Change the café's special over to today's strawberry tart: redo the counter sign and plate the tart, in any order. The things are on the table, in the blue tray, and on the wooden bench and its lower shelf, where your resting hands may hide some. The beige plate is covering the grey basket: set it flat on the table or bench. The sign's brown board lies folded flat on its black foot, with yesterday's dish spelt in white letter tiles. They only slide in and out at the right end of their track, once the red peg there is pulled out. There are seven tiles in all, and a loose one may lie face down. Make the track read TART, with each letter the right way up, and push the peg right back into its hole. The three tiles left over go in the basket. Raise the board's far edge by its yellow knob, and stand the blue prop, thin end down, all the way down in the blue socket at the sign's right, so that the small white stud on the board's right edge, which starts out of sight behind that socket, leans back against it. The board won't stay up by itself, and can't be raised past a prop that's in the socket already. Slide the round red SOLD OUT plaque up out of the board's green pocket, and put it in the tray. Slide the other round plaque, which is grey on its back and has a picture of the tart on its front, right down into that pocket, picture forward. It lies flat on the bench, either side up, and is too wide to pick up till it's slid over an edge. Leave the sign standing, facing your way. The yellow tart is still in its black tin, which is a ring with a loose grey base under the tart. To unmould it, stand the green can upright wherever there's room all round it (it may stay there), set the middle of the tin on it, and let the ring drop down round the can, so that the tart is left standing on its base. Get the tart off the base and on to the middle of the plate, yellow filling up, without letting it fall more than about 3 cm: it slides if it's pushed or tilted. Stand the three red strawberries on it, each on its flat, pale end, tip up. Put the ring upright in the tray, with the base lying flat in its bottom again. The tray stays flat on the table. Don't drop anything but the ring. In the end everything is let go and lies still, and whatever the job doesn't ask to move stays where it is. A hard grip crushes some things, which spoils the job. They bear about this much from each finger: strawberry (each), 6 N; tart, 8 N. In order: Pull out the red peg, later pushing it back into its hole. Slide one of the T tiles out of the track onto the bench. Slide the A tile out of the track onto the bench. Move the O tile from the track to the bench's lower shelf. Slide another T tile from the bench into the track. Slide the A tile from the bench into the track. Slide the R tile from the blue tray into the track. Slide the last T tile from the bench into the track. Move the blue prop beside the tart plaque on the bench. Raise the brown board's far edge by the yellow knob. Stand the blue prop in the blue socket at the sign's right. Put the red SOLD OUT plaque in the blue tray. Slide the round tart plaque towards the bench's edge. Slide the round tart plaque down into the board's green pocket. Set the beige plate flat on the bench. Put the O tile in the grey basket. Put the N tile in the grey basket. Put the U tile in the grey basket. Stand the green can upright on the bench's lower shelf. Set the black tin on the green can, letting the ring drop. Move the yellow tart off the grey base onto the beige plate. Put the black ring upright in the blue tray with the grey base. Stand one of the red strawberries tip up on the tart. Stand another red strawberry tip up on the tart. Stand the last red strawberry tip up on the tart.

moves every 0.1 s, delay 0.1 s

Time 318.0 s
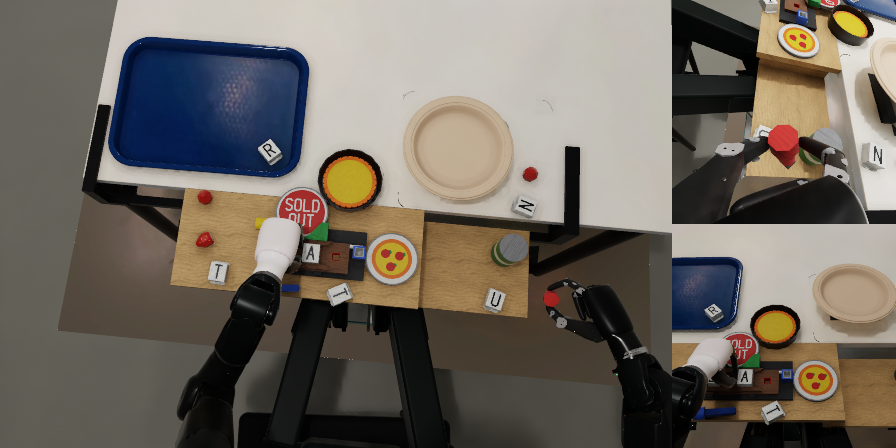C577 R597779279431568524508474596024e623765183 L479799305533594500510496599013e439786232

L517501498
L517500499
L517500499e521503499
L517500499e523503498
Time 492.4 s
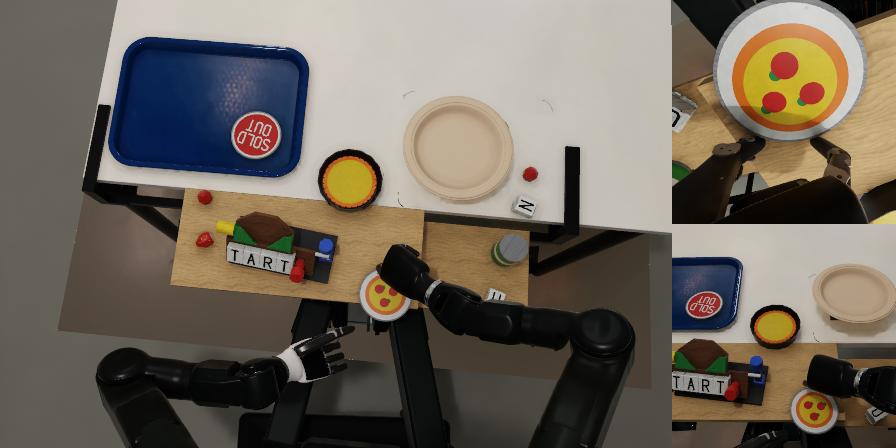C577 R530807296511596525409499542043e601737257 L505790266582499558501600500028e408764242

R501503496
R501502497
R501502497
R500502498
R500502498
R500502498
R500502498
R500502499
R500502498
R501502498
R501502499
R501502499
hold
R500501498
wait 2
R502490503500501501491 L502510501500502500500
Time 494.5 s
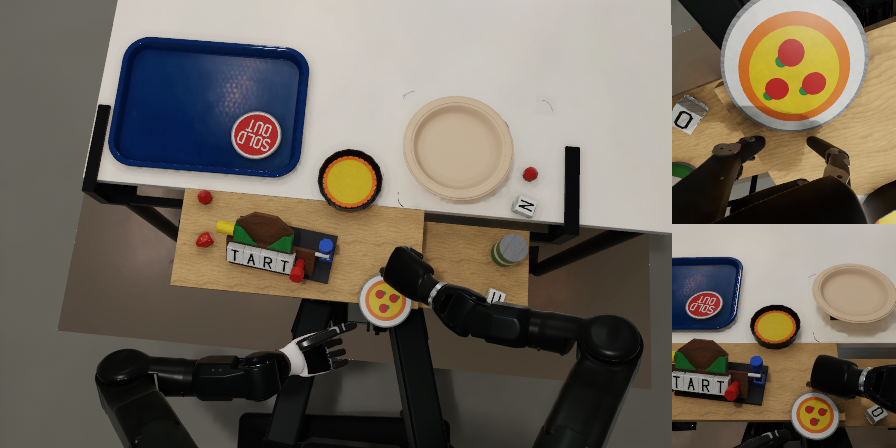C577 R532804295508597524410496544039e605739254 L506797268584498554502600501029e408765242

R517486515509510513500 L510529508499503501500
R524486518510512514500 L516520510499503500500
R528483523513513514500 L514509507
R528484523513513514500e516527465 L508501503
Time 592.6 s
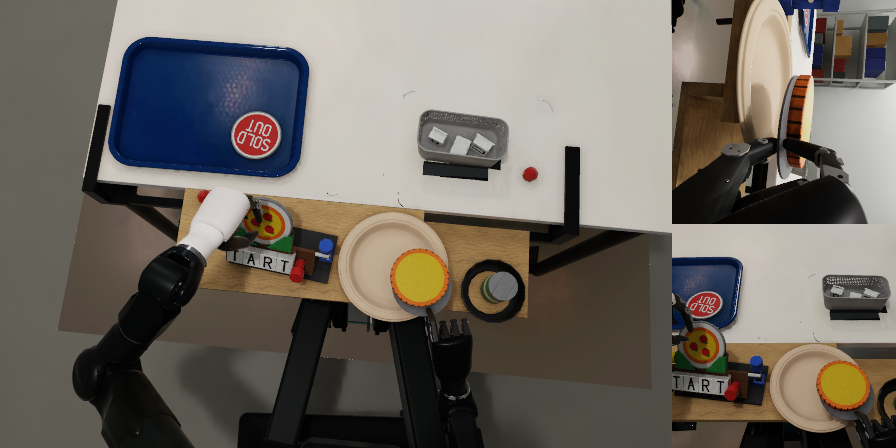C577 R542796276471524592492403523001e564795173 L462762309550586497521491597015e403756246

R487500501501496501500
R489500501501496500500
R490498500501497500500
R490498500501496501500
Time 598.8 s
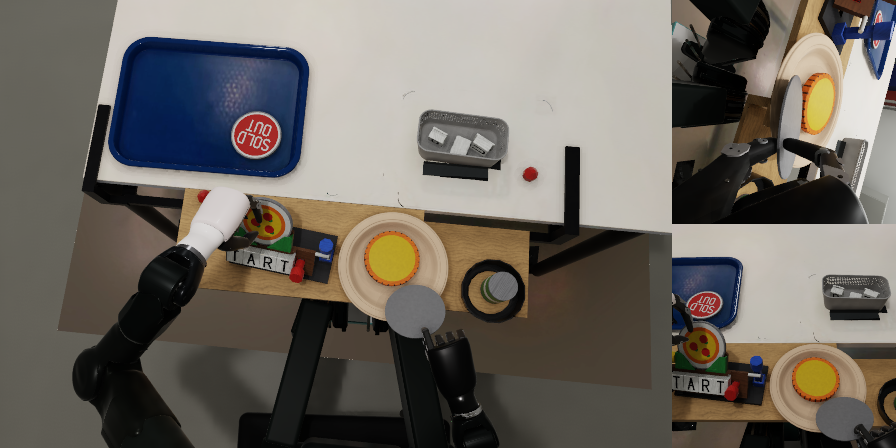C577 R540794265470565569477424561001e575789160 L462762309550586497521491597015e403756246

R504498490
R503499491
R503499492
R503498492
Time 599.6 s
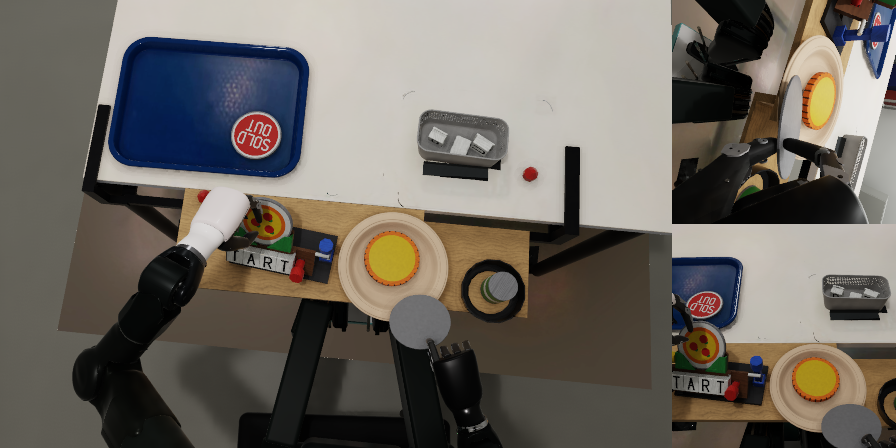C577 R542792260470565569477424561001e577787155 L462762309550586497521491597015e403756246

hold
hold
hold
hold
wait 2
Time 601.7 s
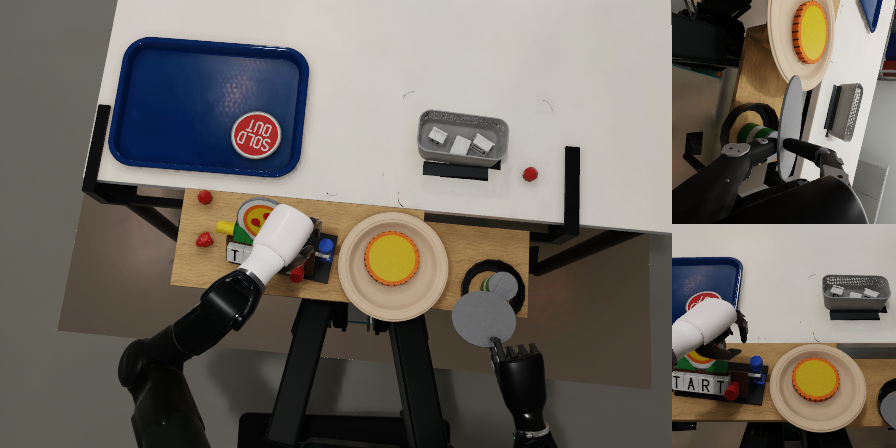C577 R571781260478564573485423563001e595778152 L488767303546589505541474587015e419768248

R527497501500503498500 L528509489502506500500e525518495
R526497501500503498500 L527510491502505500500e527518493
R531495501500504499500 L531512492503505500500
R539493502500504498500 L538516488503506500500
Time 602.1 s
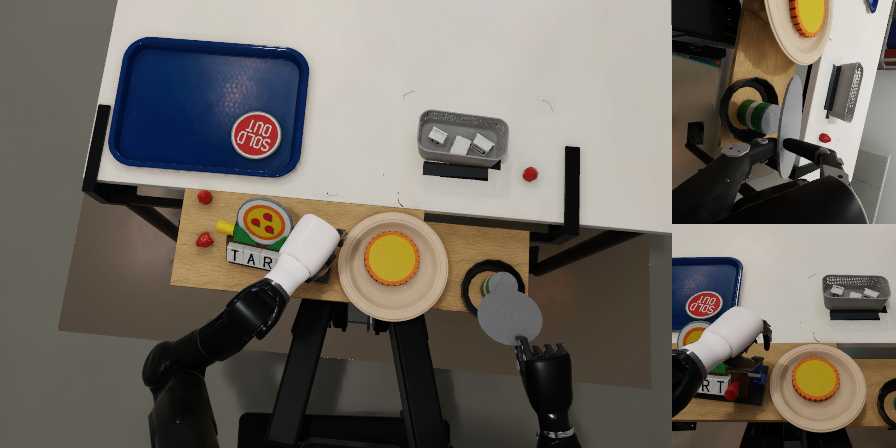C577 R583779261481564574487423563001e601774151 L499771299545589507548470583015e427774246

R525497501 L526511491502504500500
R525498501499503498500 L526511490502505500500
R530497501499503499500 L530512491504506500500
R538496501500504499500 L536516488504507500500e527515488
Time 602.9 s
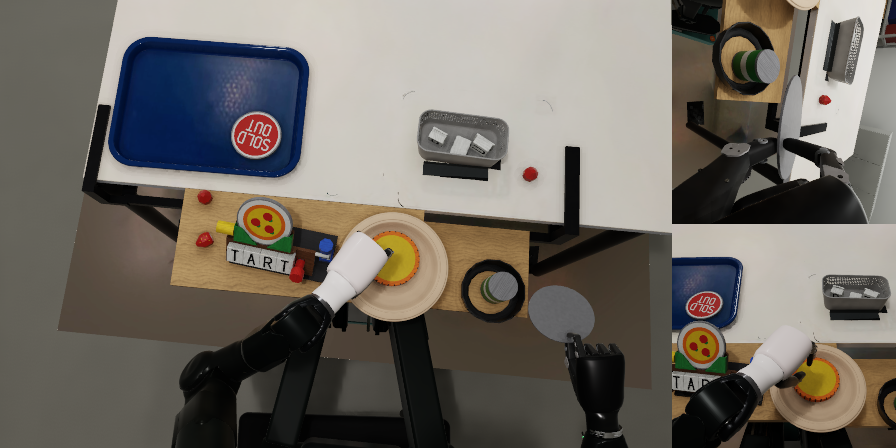C577 R605776262488564576491423563001e611766151 L519780294544589511558463573015e441781241

R525505501499504499500 L526512490502504500500
R514508501 L526512490502505500500
R509513501500501500500 L529513491504505501500
R511518501500503500500 L535518488504506501500
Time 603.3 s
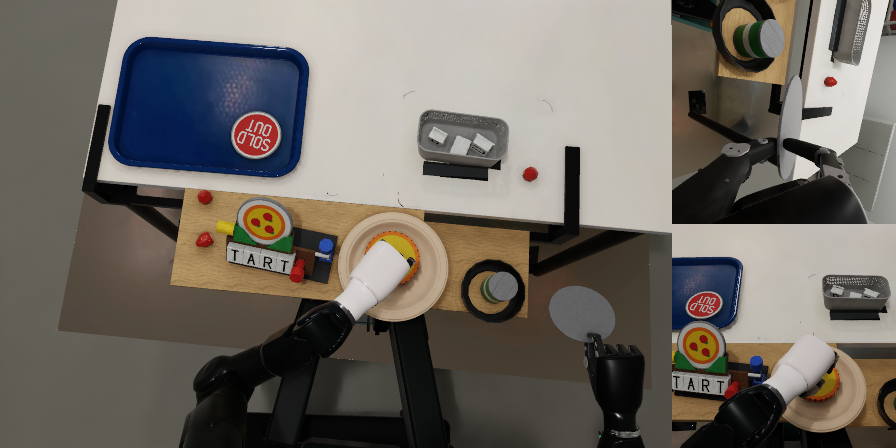C577 R614779262492564576494423564001e613764152 L531786291543589514562459567015e448784239

R506512501 L525511490502505500500
R501506501e502500502 L524513491502505501500
R500502501e504497502 L529515491504505501500
R500502501 L535519488504507501500
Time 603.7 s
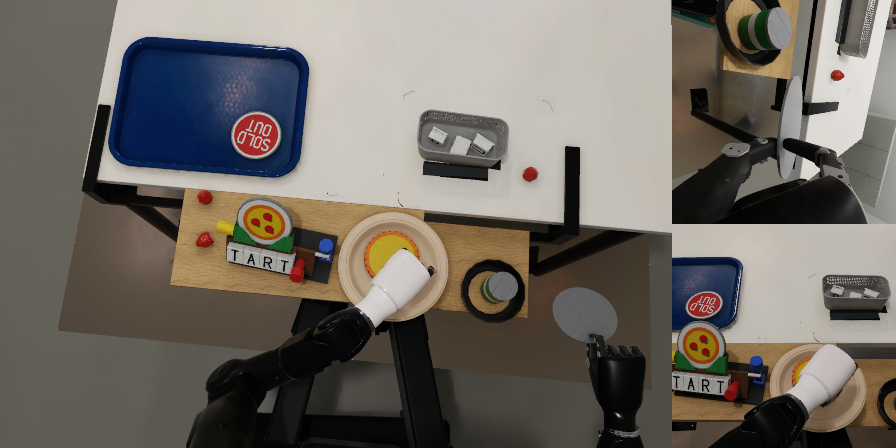C577 R616782262493564576495423564001e613765152 L539791289543589515566457562015e452785237

R502501501 L525511490502505500500
L523513492503505501500
L529515493505506501500
L535520489505507501500
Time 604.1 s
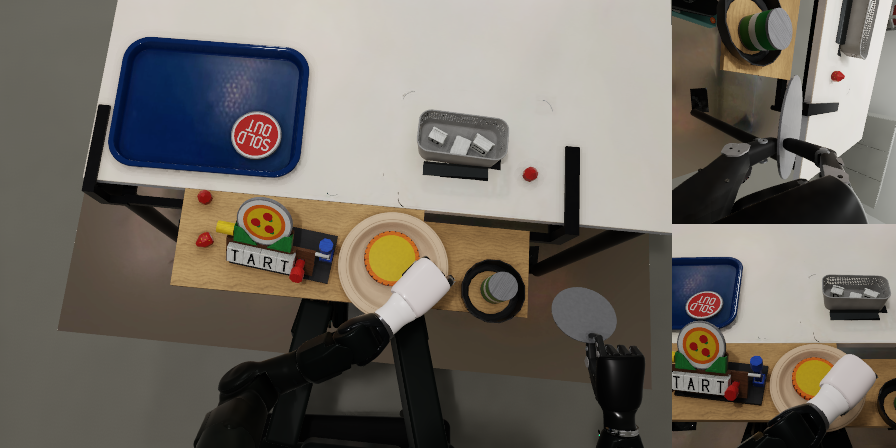C577 R616782262493564576494423564001e613764152 L550798286543589517571455554015e459785236

L534520489505507501500
L529519491505506501500
L523516494504505501500
L519512495504504500500
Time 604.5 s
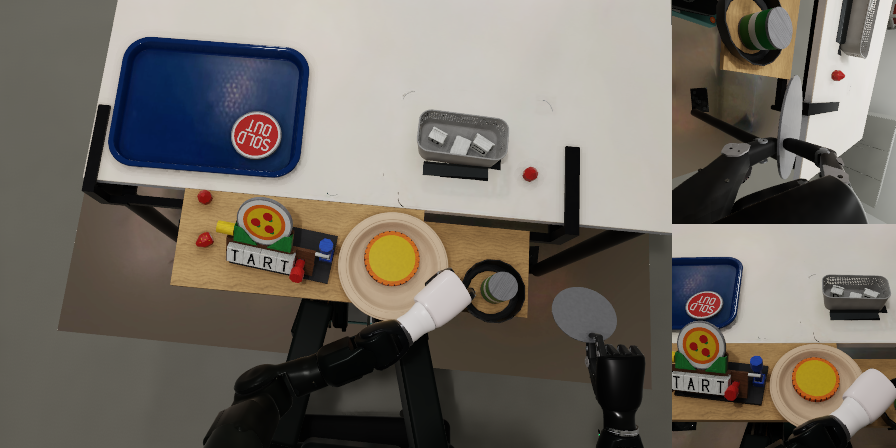C577 R616783262493564576495423564001e613764152 L560806282544588518576453545015e465785235

L515508497503503500500
L511508497502503500500e506496507
L509506499503502500500e504495508
L506506500503502501500
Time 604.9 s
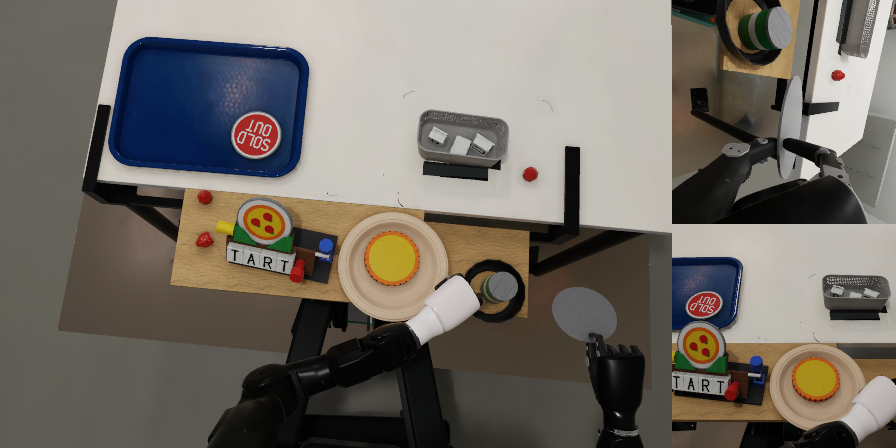C577 R616783262493564576495423564001e613764152 L565810281544587520577452541016e468784236

L505506500502502501500
L505505499502502500500
L506504499502502500500
L506504499502502500500
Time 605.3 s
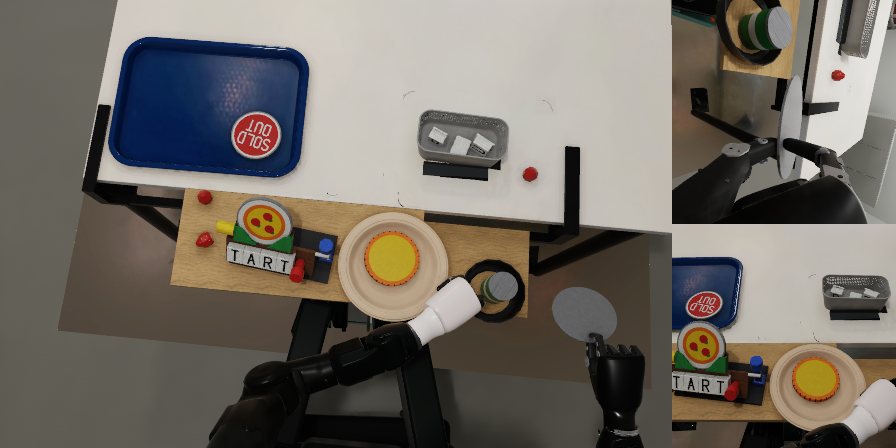C577 R616783262493564576495423564001e613764152 L565813281544588520579452539016e468784237

L505501500
L504499500
L504497500
L503497500
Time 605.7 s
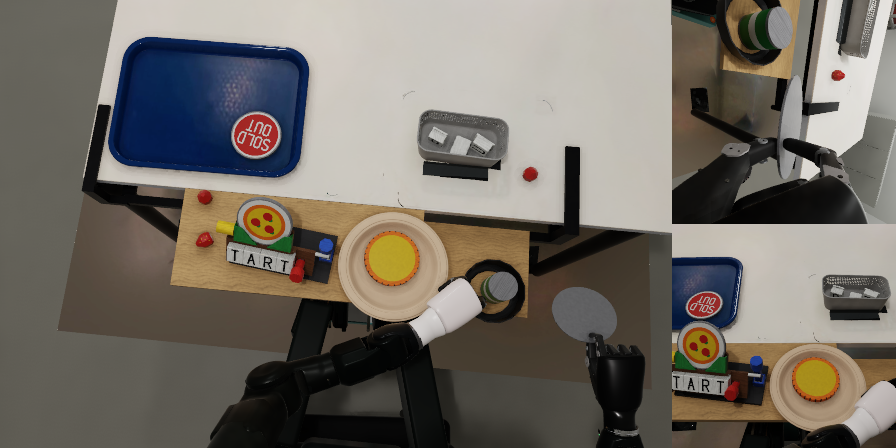C577 R616783262493564576495423564001e613764152 L566815281543588520579452538016e469783237

L503497500
L502497500
L502498500
L501498500
hold
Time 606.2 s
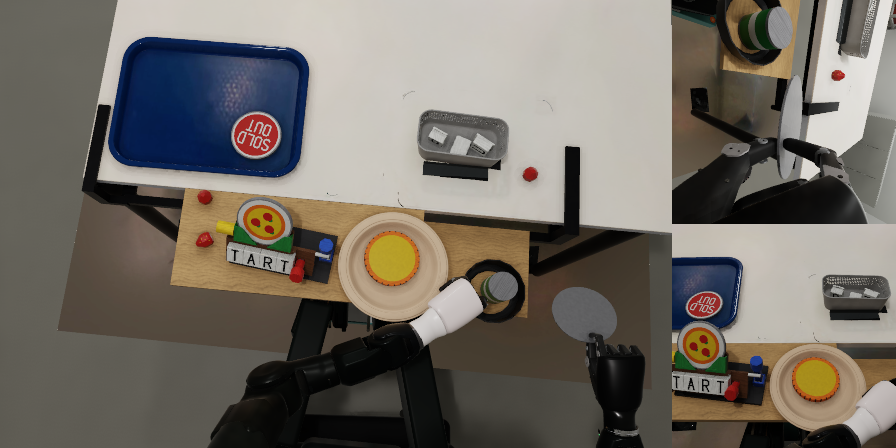C577 R616783262493564576495423564001e613764152 L566814281544587521579452537016e469783237

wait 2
L500502499501498502500
L500503498503496504500
L501504496503494506500
L501506495503493506500
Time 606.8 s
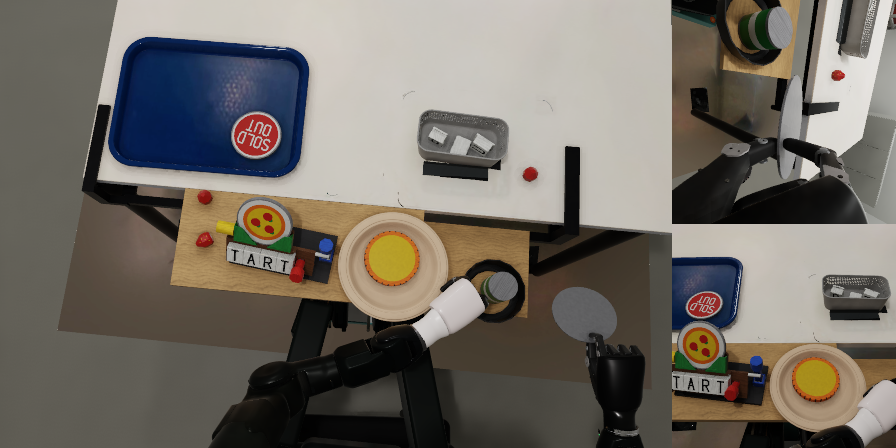C577 R616783262493564576495423564001e613764152 L566814282540588526580453538016e471783236

L502507493502492506500
L502507492502492506500
L502510493501494505500
L501513494501496503500
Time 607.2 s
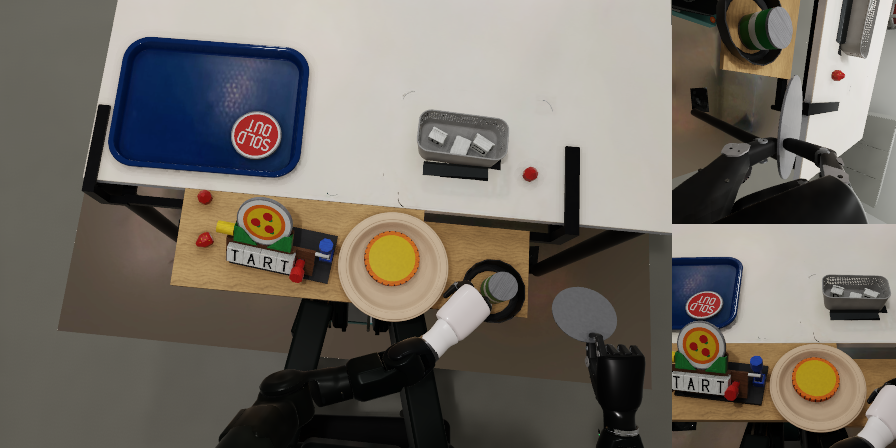C577 R616783262493564576495423564001e613764152 L567815281530589535579456544016e475784233

L499511497e507504484
L499510497e505504485
L500511496497500500500
L499512497
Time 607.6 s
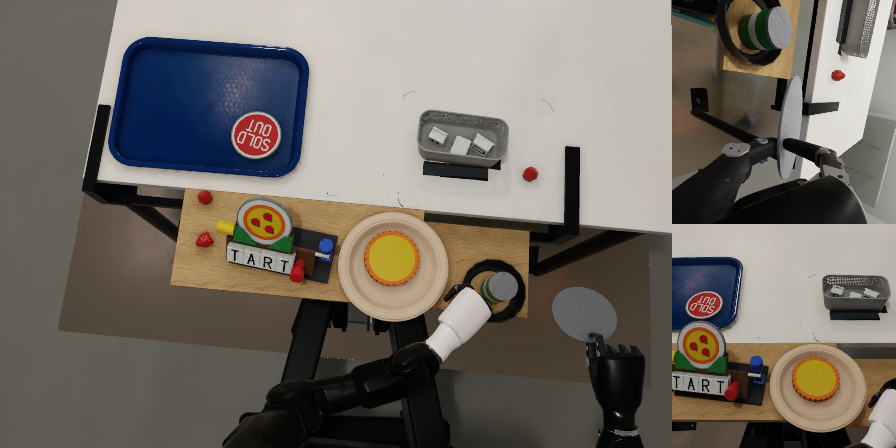C577 R616783262493564576495423564001e613764152 L567818280526589537578458545016e478785229

L499511498
L499509498
L500505499
L501501501e504501493
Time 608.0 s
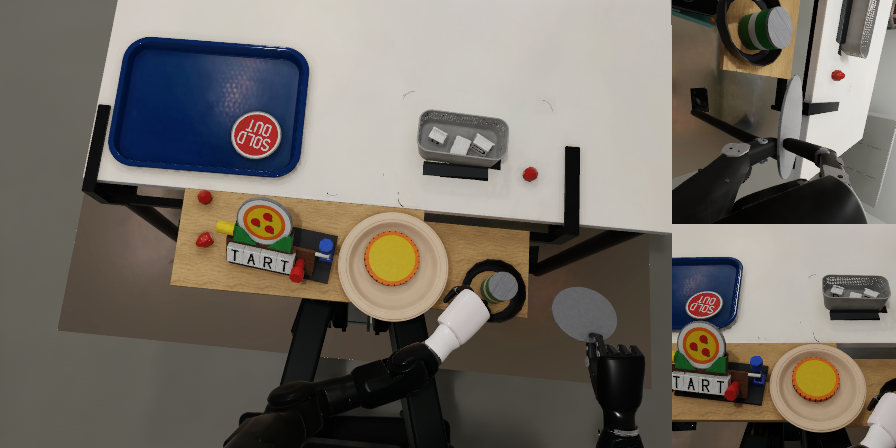C577 R616783262493564576495423564001e613764152 L567821280526589537579459545016e479785228

L501500501499499499481e504501494
L501502498498499499481
L500503497
L499503498
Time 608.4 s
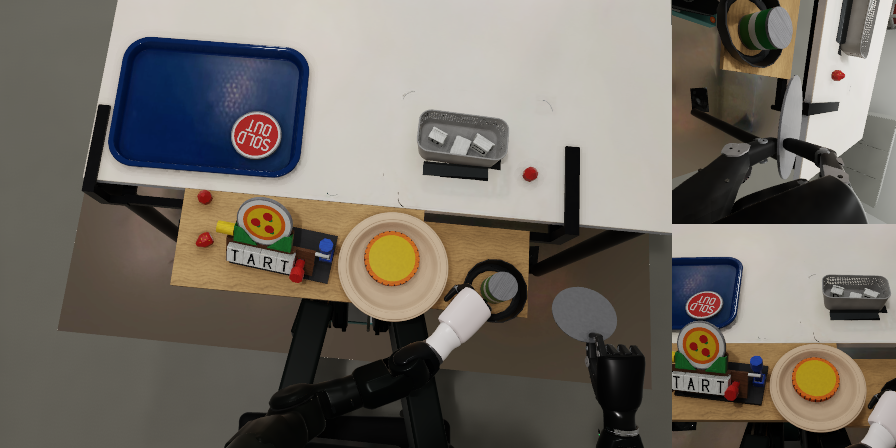C577 R616783262493564576495423564001e613764152 L568820281526589537579458545001e480785227

L499503498
L499503498
L499503498
L499502499
L499502499
hold
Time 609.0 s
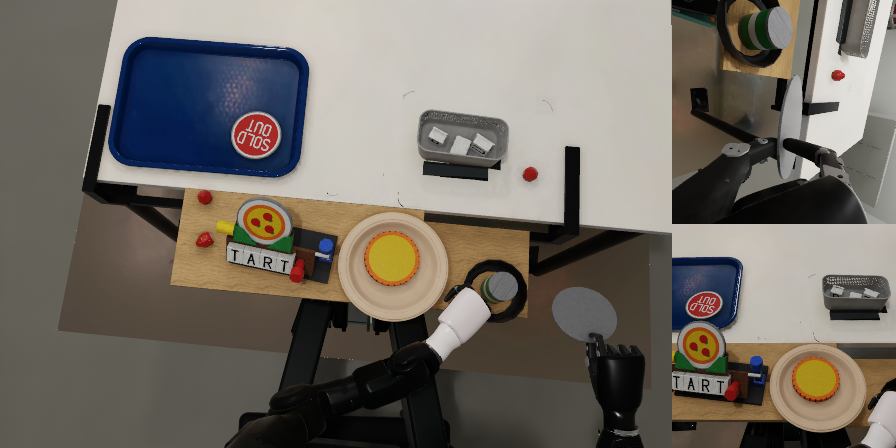C577 R616783262493564576495423564001e613764152 L568821281527589537578458546001e480785227

L502495501
L505489503
L504478503
L503469503
L503460504
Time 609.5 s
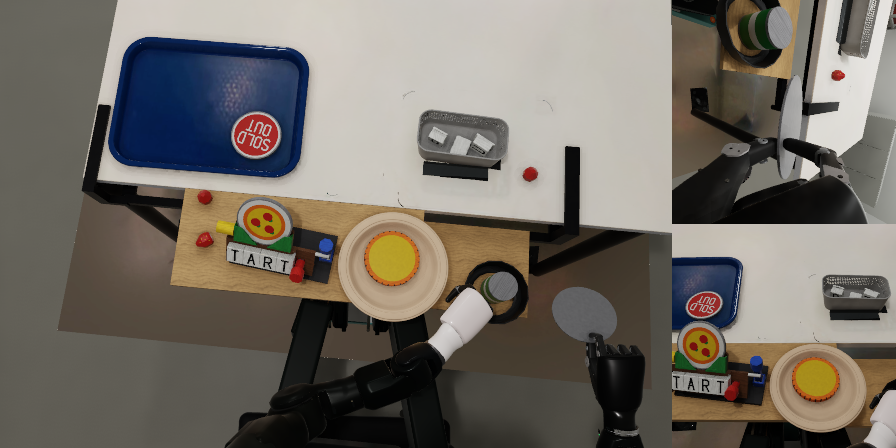C577 R616783262493564576495423564001e613764152 L568817280526590534579460547001e480785227

L502459505
L496462502502501500500
L492464499e489496517
R494497502500497500500 L480471496503503499500e476500517
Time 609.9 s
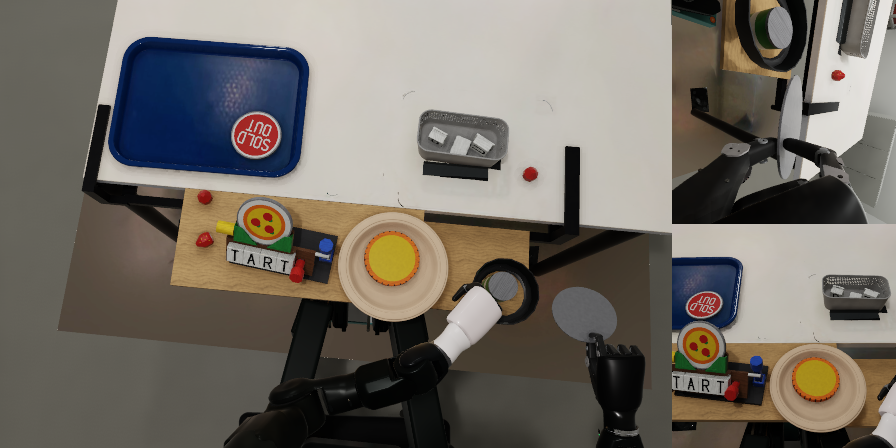C577 R616783262493564576495423564001e613764153 L568804279526591533579460547001e478784230

R489493504499495500500 L471478494504505500500
R487492505499494500500 L465485493503504501500
R478488508499492500500 L463487497502504501500
R471486510499491501500 L462487500502505500500
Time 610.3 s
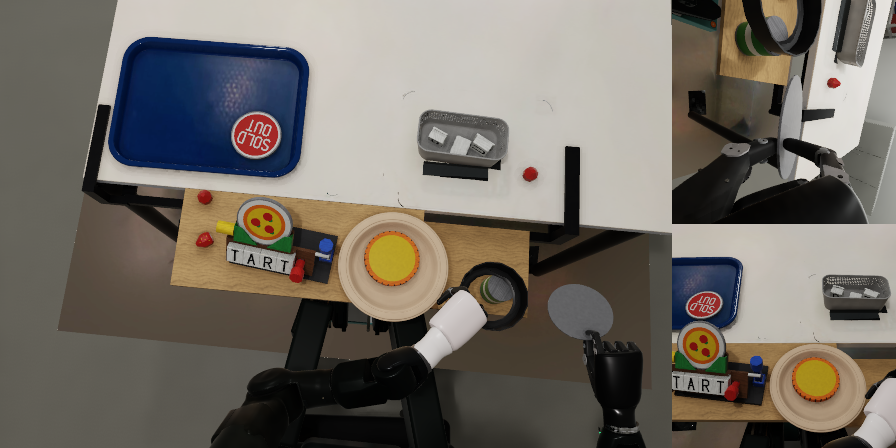C577 R611780264488565575490424564001e616763154 L557795275529590533582459540001e466785235

R468483511500491501500 L460488504502505500500
R468484512500492500500e510497514 L459488510502504500500e455492518
R467484512500493501500e510498516 L460488513503504501500e455488520
R466484512500492501500 L460487516504505501500
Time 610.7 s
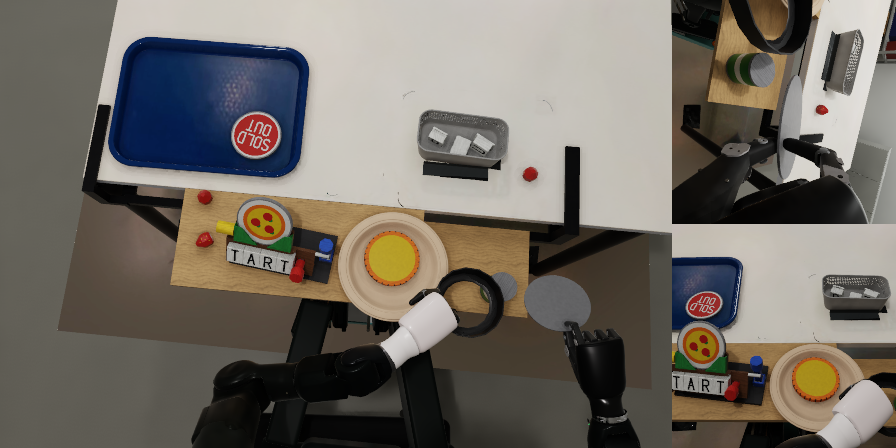C577 R601775268481565574485424563001e618763158 L545793275531590530584459536001e452784238

R467484512500492501500 L462485519504505500500
R467485513500492500500 L462485522504505501500
R467484513500492500500 L461486524504504501500
R479489509501495500500 L475488518504502501500
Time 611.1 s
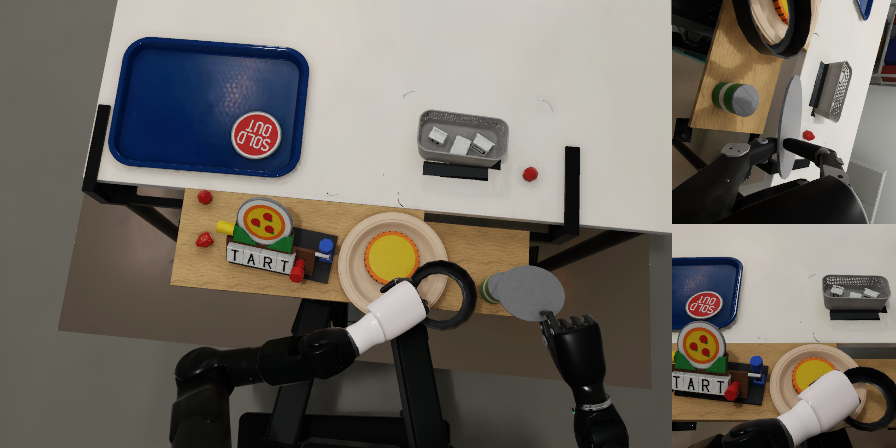C577 R588770272473566570479425562001e620764165 L531790279534590528587459529001e437778244

R479489509501496501500 L477490520503502501500e471475519
R474490510499495501500 L476489522502505500500e467468522
R466486512500493501500 L467486532505505501500
R477489509501495501500 L475490526505502502500
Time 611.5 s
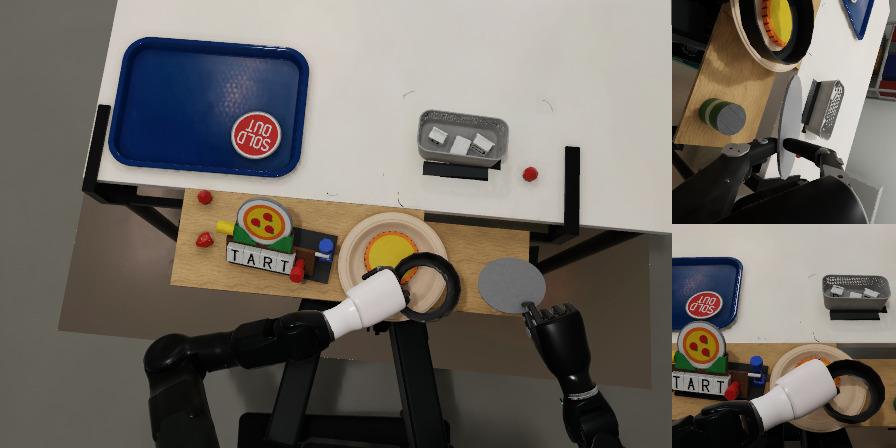C577 R579766275468566568475425561001e621766173 L523787285536590526588458522001e426770249

R476490510501495501500 L482490528504503502500
R471492512500494500500 L488489532502506501500e486465524
R465489514501492501500 L486486540503506500500e487458528
R465490516501492501500 L492488539505503502500
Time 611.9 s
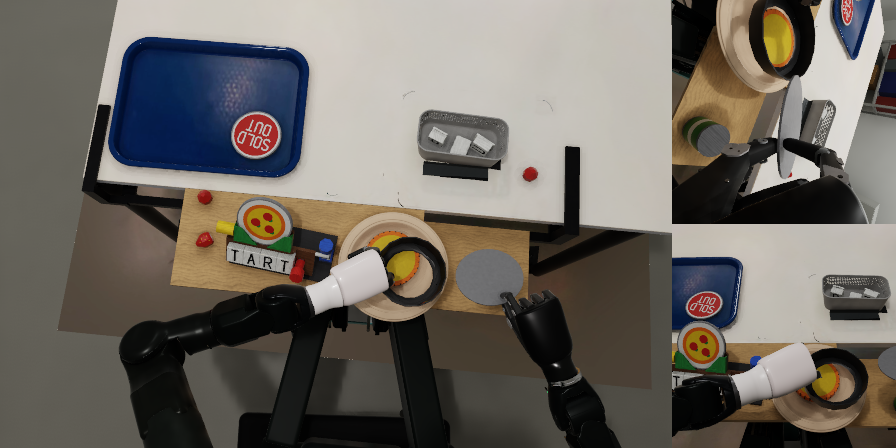C577 R568763280462566564470425559001e619770184 L516785296538589523589458515001e419760256

R464493517500492501500 L502490530504502502500
R465494516501492501500 L511492520502503500500
R468499516501493500500 L511493511502503499500e507481517
R472505514500493500500 L506494505e502480514
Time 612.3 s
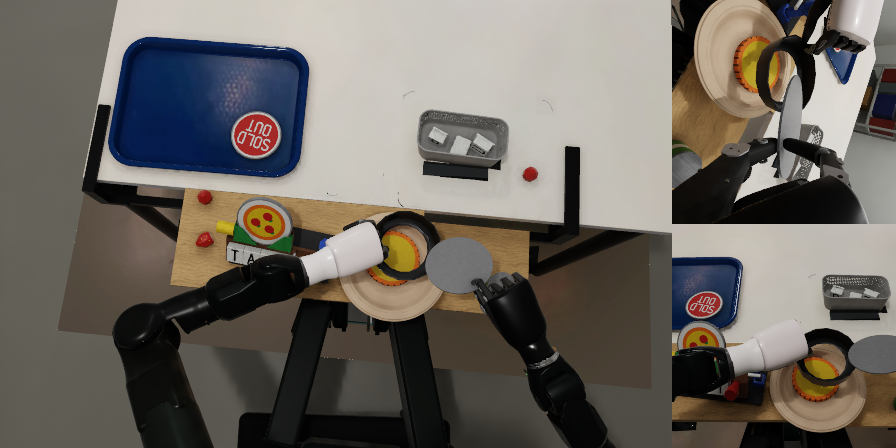C577 R557762285456566561466425556001e617773195 L516784304537590524590459514001e419753261

R475507511500493501500 L501494504503501501500
R480506509500495501500 L500493505
R484504506501496500500 L501494503
R488505504501497500500 L501495502
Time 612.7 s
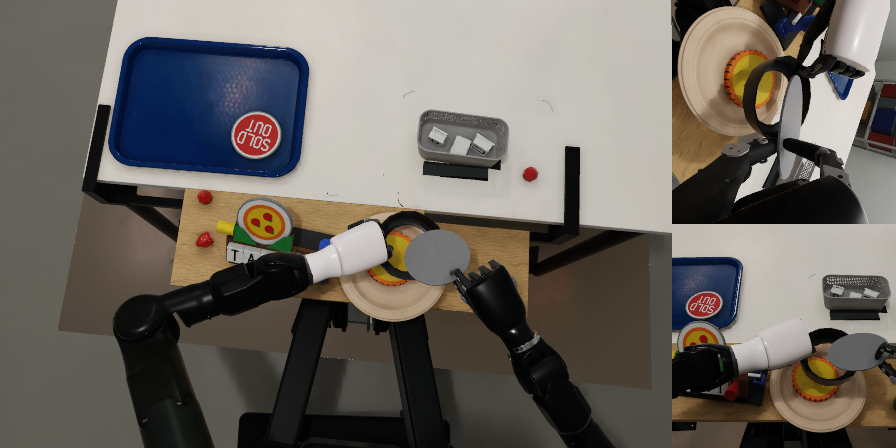C577 R549764289451566557462425554001e613775202 L517783304537590524591460512001e420749264

R493506503 L501496501e499489506
R495507503500498500500 L500498501e499488506
R495507502 L499498501
R495507502500498500500
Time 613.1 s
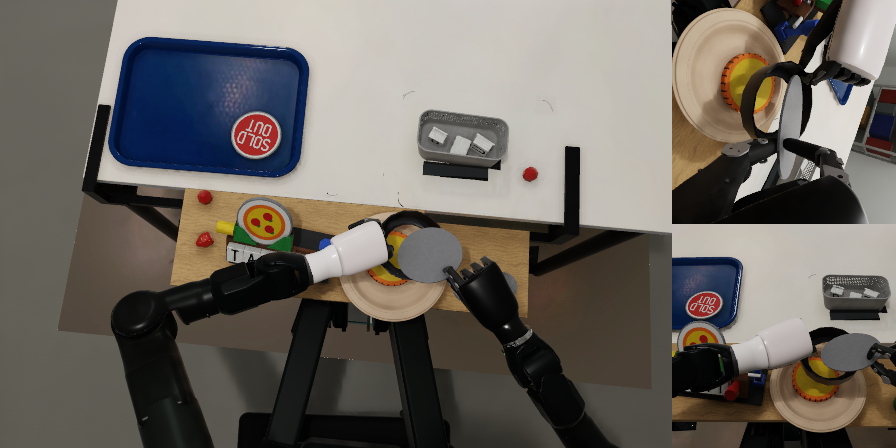C577 R547767290450566556461425553001e611776203 L517783305537589525591459511001e419747266

R495507501
R496506501
R497503501
R497502500
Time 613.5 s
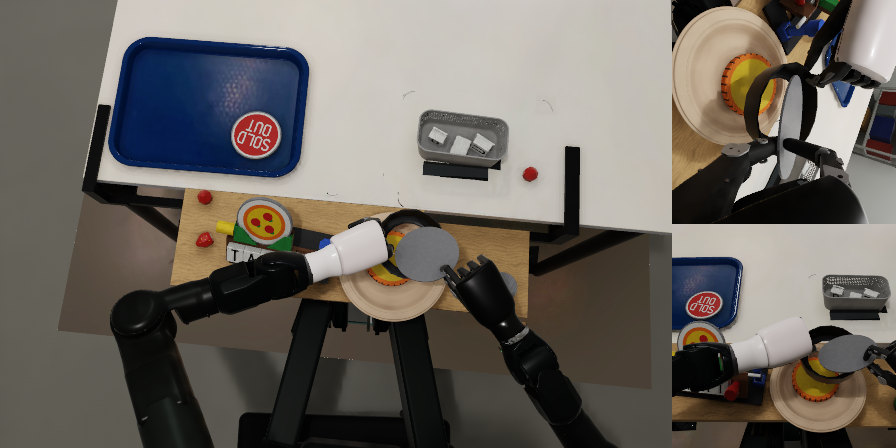C577 R546769291450566556460425553001e610777204 L517782305537589526591459511001e419747266

R498500499
R498500499
R498500499
R498500499
hold
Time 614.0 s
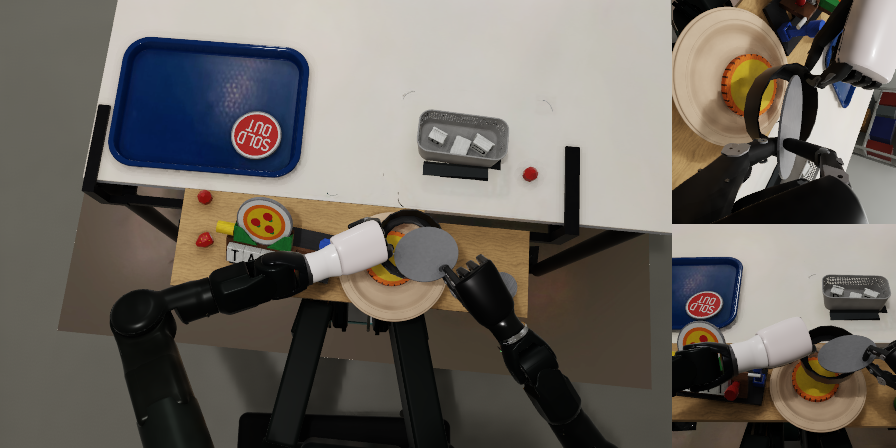C577 R545769291449566556460425553001e610777204 L517782305537589525591459511001e419746266

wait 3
R493504504500499500500
R487507508501498500500
R485508510
R487507510
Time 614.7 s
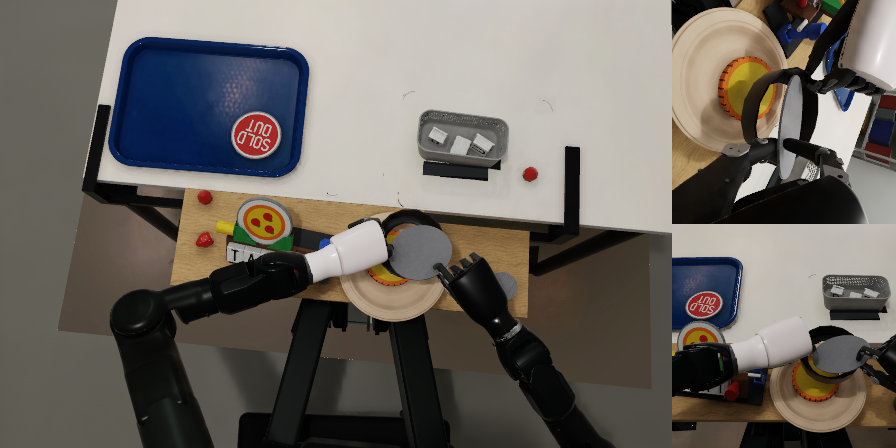C577 R542772293449566555459425551001e608779206 L517782305537589525591459511001e419746266

R490506509
R491505509
R493504509
R493504508
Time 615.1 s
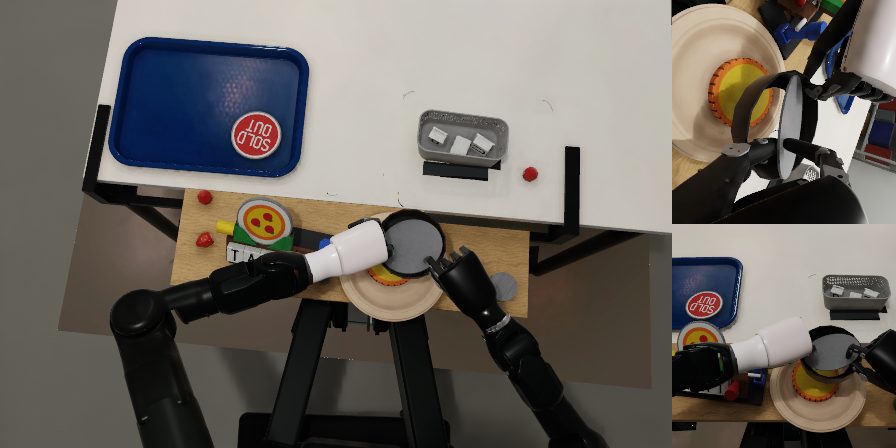C577 R539774296449566555459425551001e605780209 L517782305537589525591459511001e419746266

R496502505
R498500502
R499499501500499500517
R499500500500499500517
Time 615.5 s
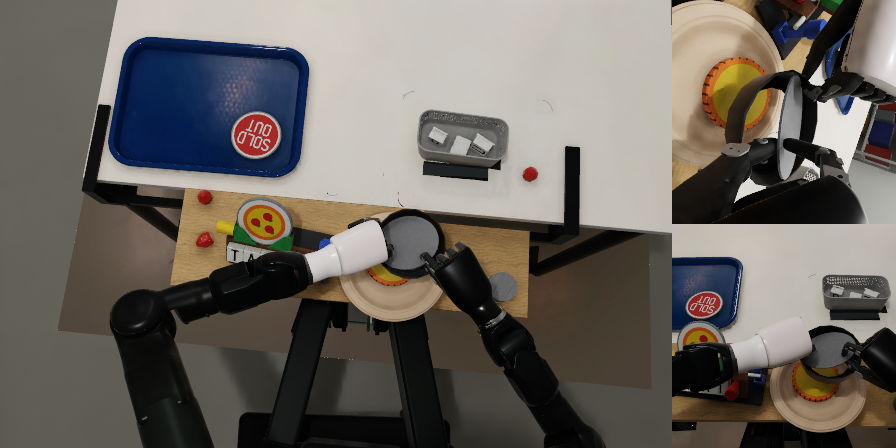C577 R538775298449566555459425551002e603781210 L517782305537589525591459511001e419746266

R500500500500500500512
hold
hold
hold
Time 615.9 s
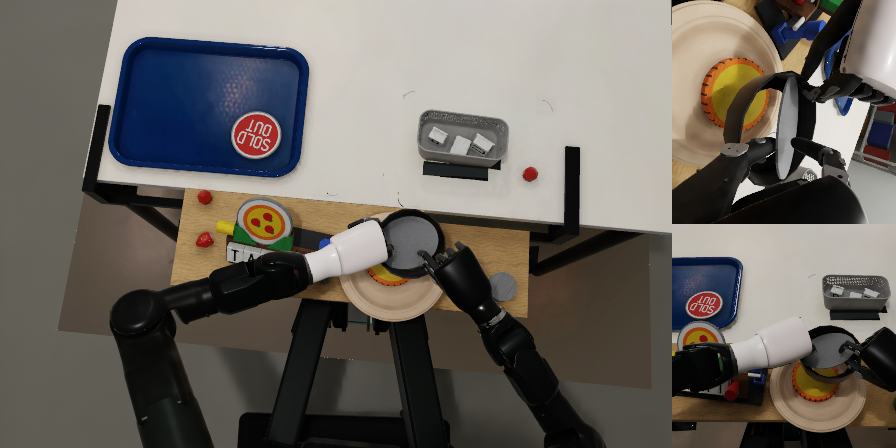C577 R538775298448565555459424551012e603780210 L517782305537589525591459511001e419746266

hold
R504498496
R507496493
R506497494
R507499495
R506497494
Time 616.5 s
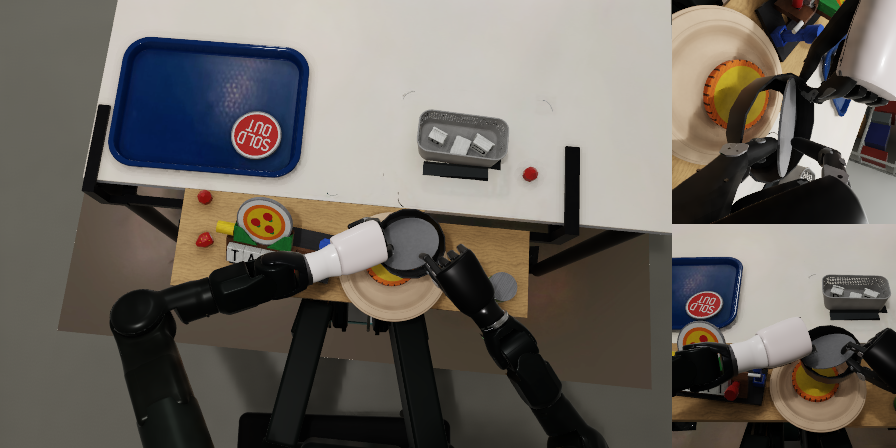C577 R538773296448565555459424550012e605780209 L517782305537589525591459511001e419746266

R507496494
R506498497
R506499497
R505498496
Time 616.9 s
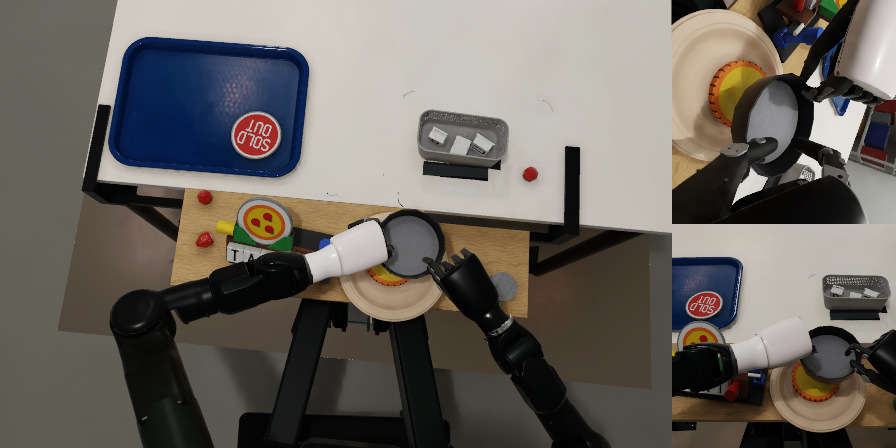C577 R540772294447565555459424550012e606779207 L517783305537589525591459511001e419746266

R506497495
R506499496
R505500498
R503501500
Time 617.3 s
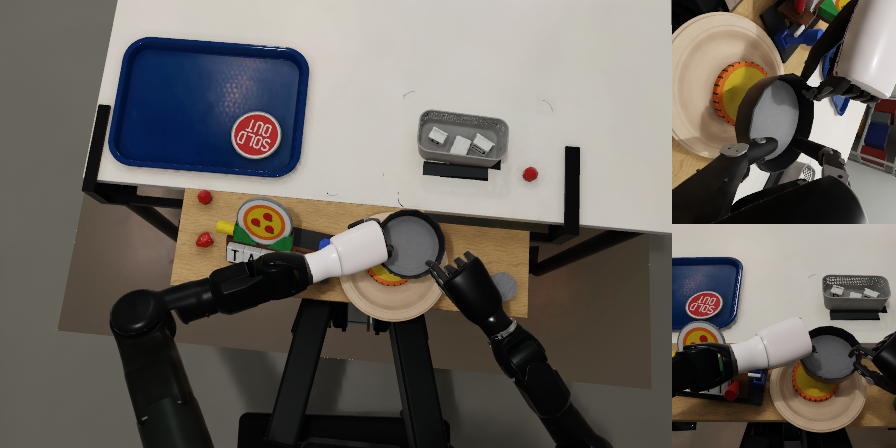C577 R541771292448565555459424550012e607779206 L517783305537589525591459511001e419746266

hold
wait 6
R507499490 L497487502500497500500
R514499480 L494473505500494500500
R518502486497504500535 L485465511501491499500
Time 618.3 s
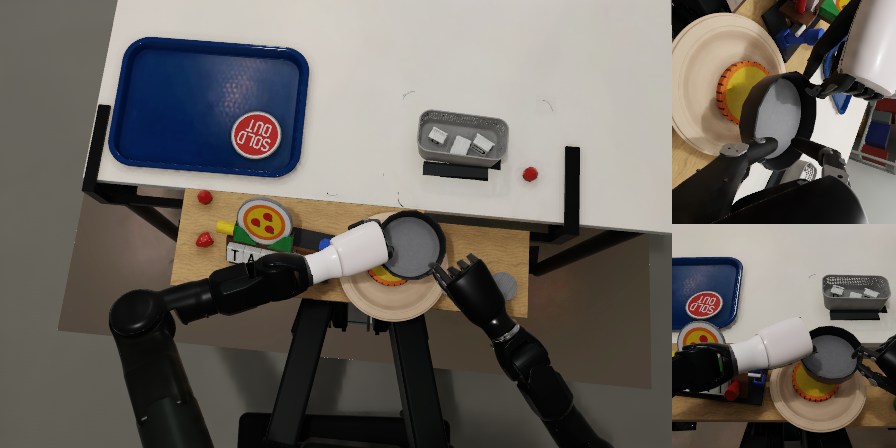C577 R543771291448565555459424551012e608778204 L517780304537590525590459513001e418745266

R519506498493507500535 L477466515502489499500
R517506504491509501519 L472471515501488500500
R510502503495506500505 L482482509501493500500
R512502510496505500500 L480485511501493500500
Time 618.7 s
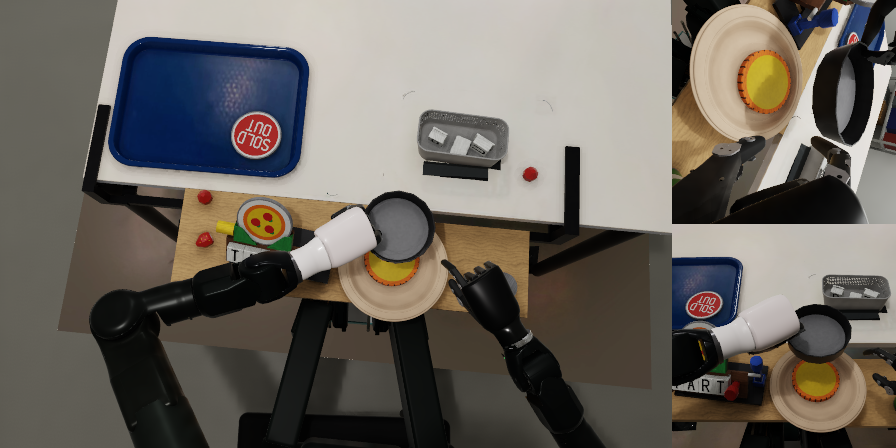C577 R550773289453570554465429561044e611777200 L509769308534589530587458525001e413740265

R517505518494507501500 L473487515500491500500
R523506523492510501500 L466484519501488500500
R515502516495506500500 L475489515501491501500
R514502518496505500500 L475493513500492501500
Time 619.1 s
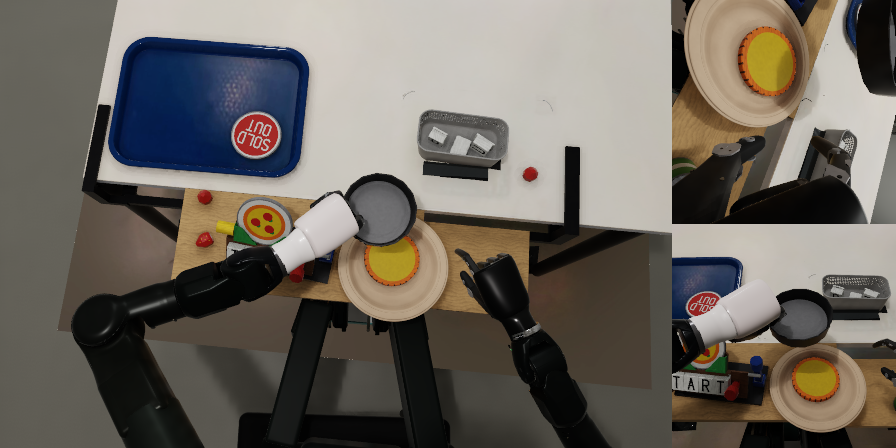C577 R556776295457574551472435571044e611777202 L501764314531589534584458534001e408737263

R519505523494507500500 L470494516500491500500
R524506528492510500500 L464492520500489500500
R515502520495507500500 L471496515500491501500
R515502521496506501500e491503515 L471499515500491501500
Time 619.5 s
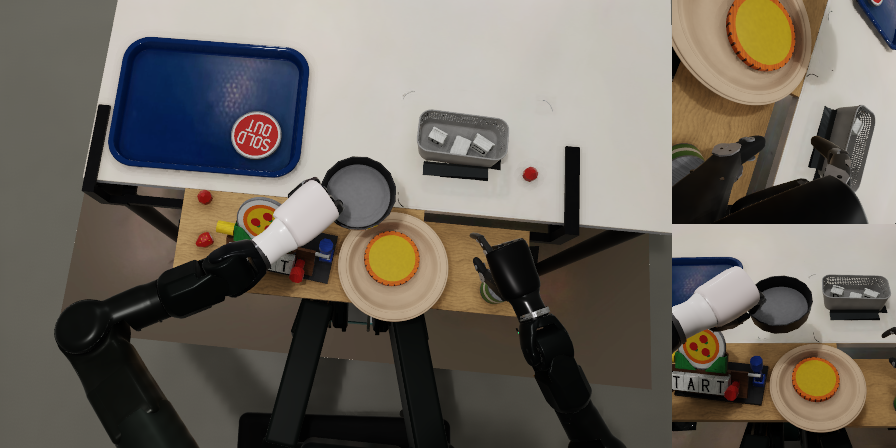C577 R565779303463580548481443580044e611776208 L490760320527588538579457543001e403733261

R518505525494507501500e489503518 L468500516500490500500
R521507530493509501500 L462499519499489500500
R512502522496506501500 L471501514499492501500
R514502523496506500500 L471501515500492501500e493503491
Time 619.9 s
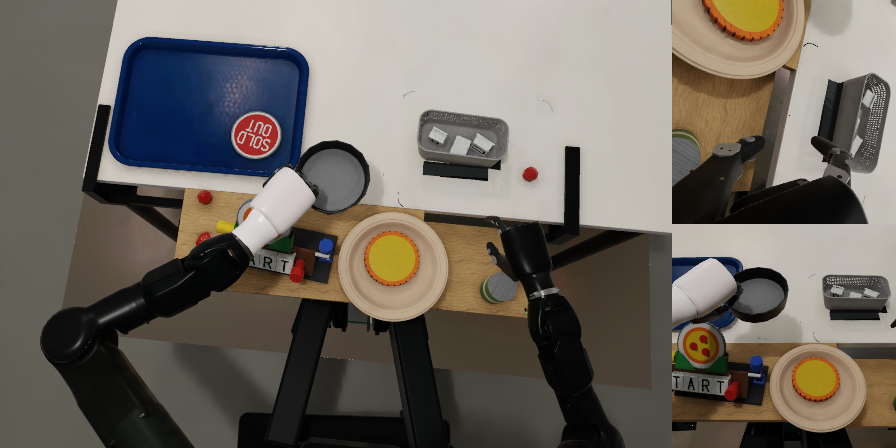C577 R573782312467584544490451587044e608775215 L479759326522589540574458553001e399732258

R517505526494507500500 L468502516500490500500e493505490
R521507531492509501500e488496528 L463503519500489500500
R512502522496506501500e486500520 L472505513500492501500
R510502523496505501500 L471505514500492501500
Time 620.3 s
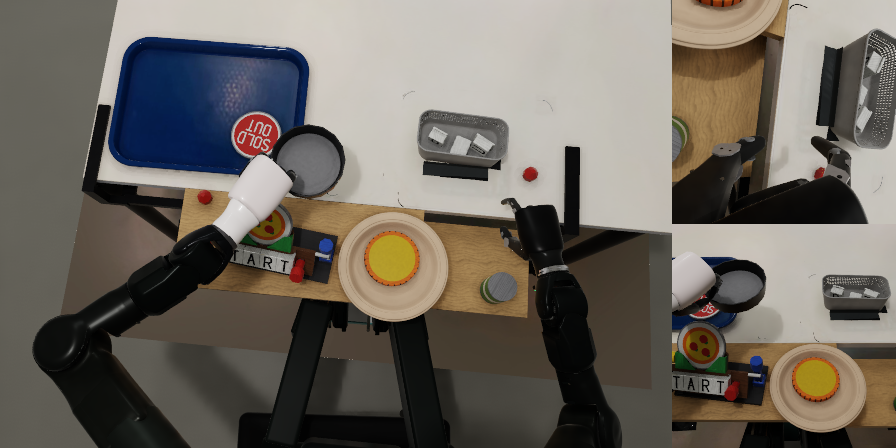C577 R581785320471587539499459591044e607773221 L470759331519589542568457559001e397733255

R514506526494506501500 L469505515500491500500
R520507531493508500500 L462505519500489500500
R511502523496505500500 L472504513500492500500
R511502523495506500500e485493525 L473506513500492500500
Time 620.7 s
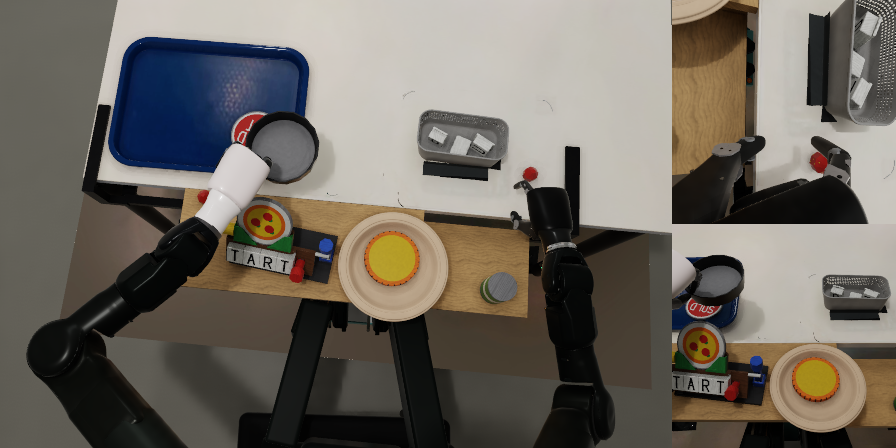C577 R588789328473590534508467594044e604771230 L460761336514589544561457566001e396732253

R514507526493508500500e483490529 L470509515500491500500
R515508532493508502500 L464511518500489500500e500510495
R507501523496505501500 L476508512499493500500e500510496
R507500522496505500500 L477510511499493500500
